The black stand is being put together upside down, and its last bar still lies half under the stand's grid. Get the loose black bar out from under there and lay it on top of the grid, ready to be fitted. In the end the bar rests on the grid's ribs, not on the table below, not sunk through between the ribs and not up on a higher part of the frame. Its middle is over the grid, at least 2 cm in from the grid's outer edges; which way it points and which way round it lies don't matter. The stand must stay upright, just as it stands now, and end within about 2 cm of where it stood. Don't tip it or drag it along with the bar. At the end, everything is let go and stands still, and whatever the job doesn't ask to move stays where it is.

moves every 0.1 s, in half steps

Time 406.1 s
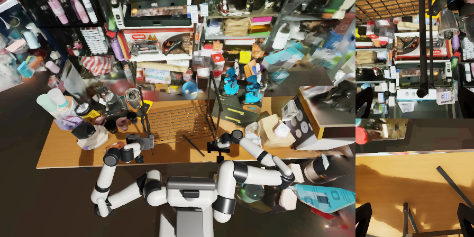C560 R558798360501600501400501501089e616725301 L450730358501564577400498503089e408747274

R494510506503496501473
R489518512506490501473
R481524512507488503485
R479524511508488505500
R481524512508486505500
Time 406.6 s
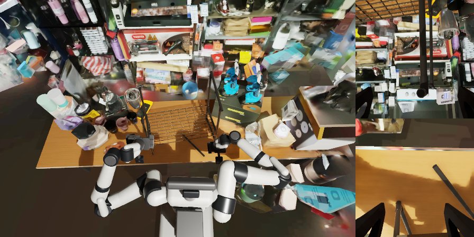C560 R555803362500600505400500494061e615731302 L450730358501564577400498503089e408747274

R482522513507488503500e492522510
R482522513507488503500e492520510
R482520513508488505500
R484518519509488504500
R484524512507488503500
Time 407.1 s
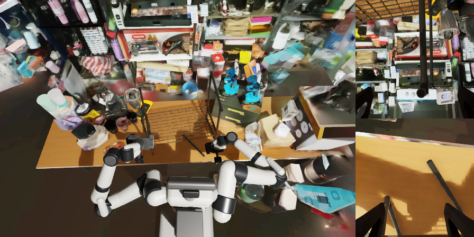C560 R552807365497599511401498485061e613737304 L450730358501564577400498503089e408747274

R480526510505488504500
R482524513507488503500
R486516511507490503500
R485516510505490504500
R486520511507490503500
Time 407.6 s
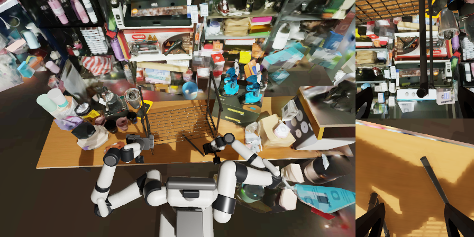C560 R548813367493599515403497476061e611745305 L450730358501564577400498503089e408747274

R484526512507490503500
R483526511507488503500e486528504
R483524511507488503500e486526504
R483524511507488503500
R485518507504490502500
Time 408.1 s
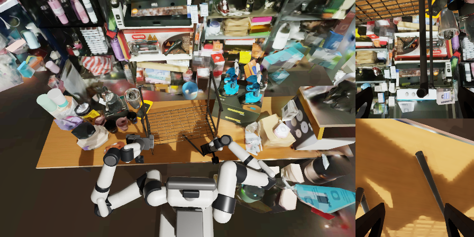C560 R545819370489597521406496467061e608752305 L450730358501564577400498503089e408747274

R487520506504492502500
R487520513507490503500
R485526510507488503500
R484526508505488504500
R485524510505490504500
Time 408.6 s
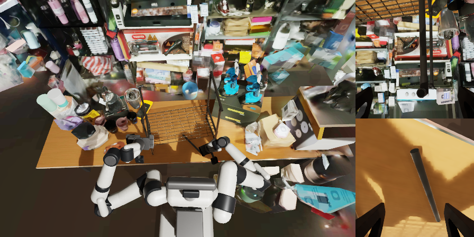C560 R541825373484596525410496457061e603760304 L450730358501564577400498503089e408747274

R486524511507490503500e488512503
R488520507504492502500e496500505
R488518507504492502500
R490514518508490502500
R487518520511490503500
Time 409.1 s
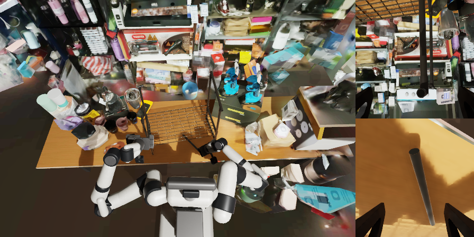C560 R539831374480594527414496450061e602762304 L450730358501564577400498503089e408747274

R481522512508490505500
R485522514507490503500
R490520514506492501500e502476522
R489512516508492502500e504468526
R499498517507496500500
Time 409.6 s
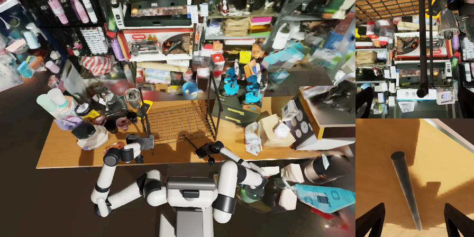C560 R535837375474592529418495443061e601760307 L450730358501564577400498503089e408747274

R507502519506496499500
R500508514504494500500e500478519
R497512514507494500500e500472523
R494504513506494501500
R498504515504496500500
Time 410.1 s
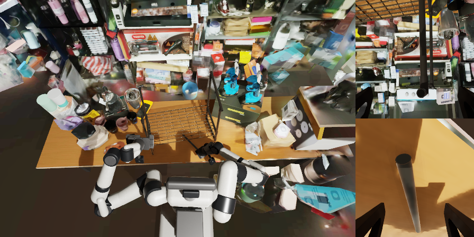C560 R535840376473591530421497439061e601756310 L450730358501564577400498503089e408747274

R498506513504496500500
R490502511507496503500e498474523
R491504508506496501500e500466526
R501500516506496499500
R504496528508498497500
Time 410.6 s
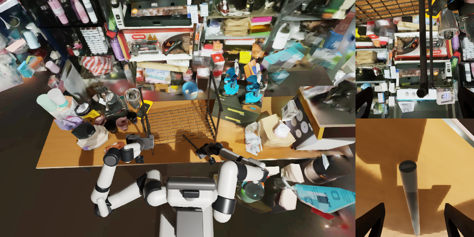C560 R535842377471590532423498437061e601752313 L450730358501564577400498503089e408747274

R492502514506496501500
R491504508e493478523
R494506509503496501500e493472526
R498500515504496500500
R494494528508496502500
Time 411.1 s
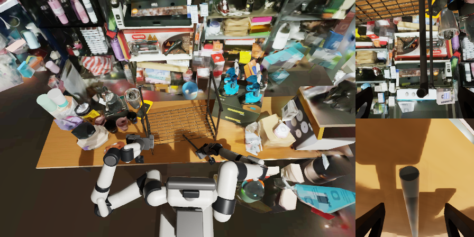C560 R534844378469590532425498434061e599750317 L450730358501564577400498503089e408747274

R491500512506496501500e491484520
R494502509e490476522
R497496511
R497490518
R497494514
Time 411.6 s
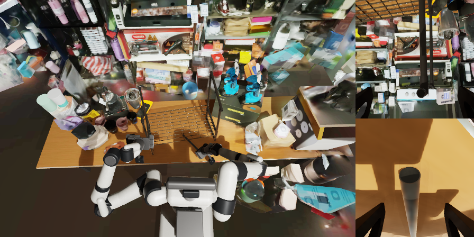C560 R533845378468589533426498433061e598747319 L450730358501564577400498503089e408747274

R496496509
R496496509
R500496507
R499496506
R499498506
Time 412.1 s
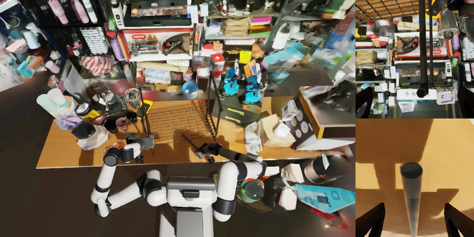C560 R533845379469589534426499433061e598747319 L450730358501564577400498503089e408747274

hold
hold
hold
hold
R503506501500500500460
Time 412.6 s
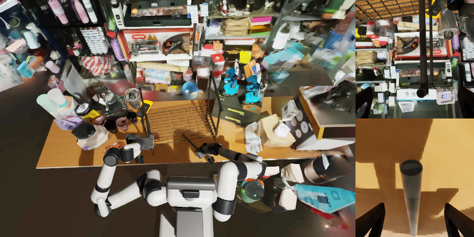C560 R533845379469589534426499433061e598747319 L450730358501564577400498503089e408747274

R504512502500502500460
R503510501500500500460
R498504497500500500473e495490508
R496504493498500501488e495490508
R499504494498500501488
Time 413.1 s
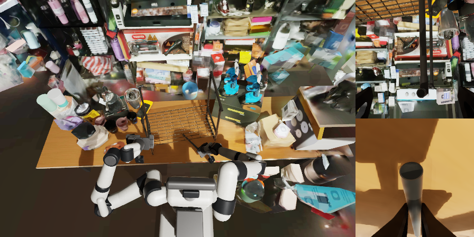C560 R534845381469588536425500434013e597746321 L450730358501564577400498503089e408747274

R499502494498498501488
R499504494
R499504494
R500502496
R502496487
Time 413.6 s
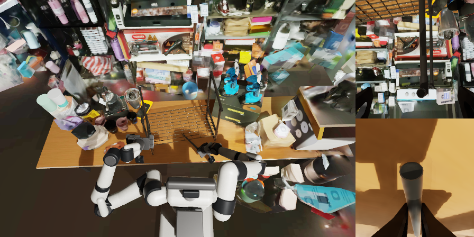C560 R533845381469588535425500434013e597746321 L450730358501564577400498503089e408747274

R504492476
R505490466
R506486472e510462501
R505488485e502462511
R508482497
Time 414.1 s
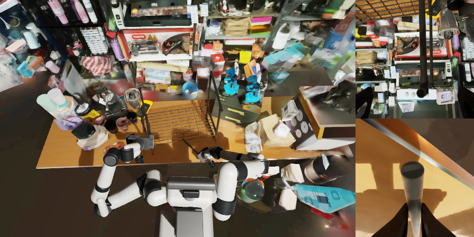C560 R534844372468589532426498433013e600741320 L450730358501564577400498503089e408747274

R512478500505504497490
R508480483
R504484472
R507482477e506464499
R504478481e504460502
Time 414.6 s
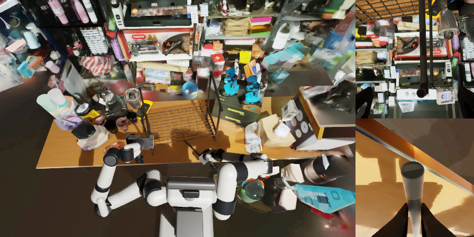C560 R536841366469589533425498434013e602735318 L450730358501564577400498503089e408747274

R507476489
R505476490
R501482490
R502486485
R503478486
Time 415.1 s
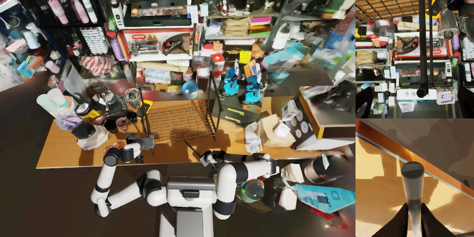C560 R537838362469589534425499434013e603730316 L450730358501564577400498503089e408747274

R504474483e504464495
R504474483e502462496
R504472488
R501470490
R503472486
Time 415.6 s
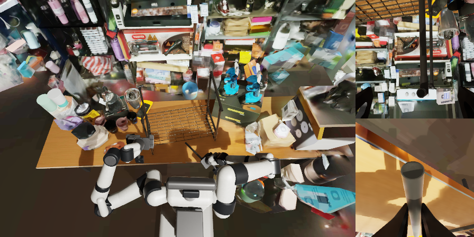C560 R538832357469589534425499434013e605724314 L450730358501564577400498503089e408747274

R504476481
R502482492
R502478496
R501472494e500468496
R501466490e499462494
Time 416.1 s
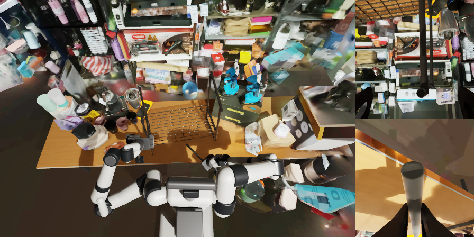C560 R539828352470589533425499434013e606719312 L450730358501564577400498503089e408747274

R501464497
R496462498
R501466494
R504470488
R504470488
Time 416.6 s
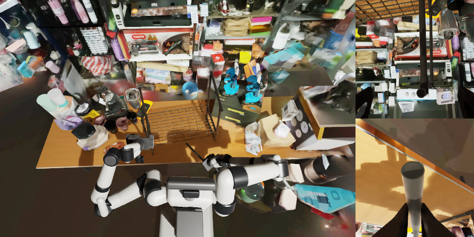C560 R539820351469588535425499434013e607712308 L450730358501564577400498503089e408747274

R503480493
R501478497
R501472497
R498466497
R500466496
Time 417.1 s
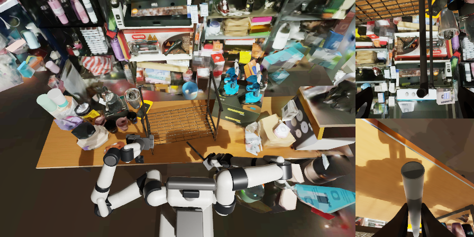C560 R540814350470588536424500434013e607708305 L450730358501564577400498503089e408747274

R499466494e496468486
R500466496e496468486
R496464500
R494462501
R497476499
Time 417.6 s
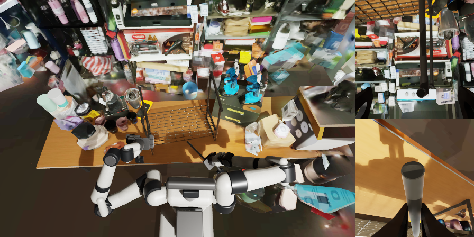C560 R540808349470589535424500434013e607702302 L450730358501564577400498503089e408747274

R498488501
R496494498
R496494498
R496494498
R497496499
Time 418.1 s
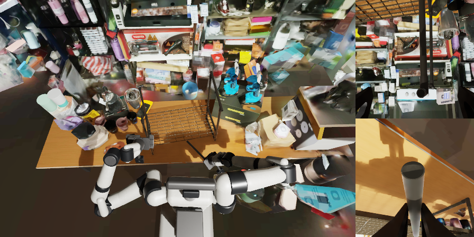C560 R540807349469589535425500434013e607702301 L450730358501564577400498503089e408747274

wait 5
R495500510
R489500521
R486502527
R490506525
R490508525
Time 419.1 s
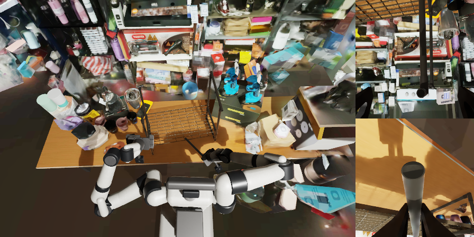C560 R537805354468588535425499434013e606702304 L450730358501564577400498503089e408747274

R490508525
R491508524
R491508524
R490508525
R489508528
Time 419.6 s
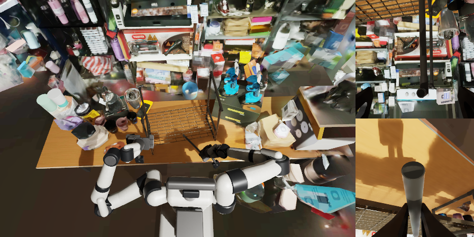C560 R533805361468588535425499434013e604704310 L450730358501564577400498503089e408747274

R490508525
R490508525
R490508525
R488508526
R489508528
